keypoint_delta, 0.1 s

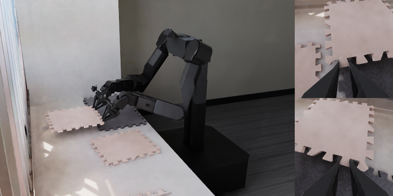R -325 730 1825, -56 69 -46, -63 0 77, 24. L -247 732 1656, -69 70 -18, -25 0 97, 24. Base. Camera 801, 0 34 94, 100 0 0

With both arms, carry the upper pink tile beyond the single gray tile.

R476500526484502521515502485 L473502525507500480494501526 B500500500
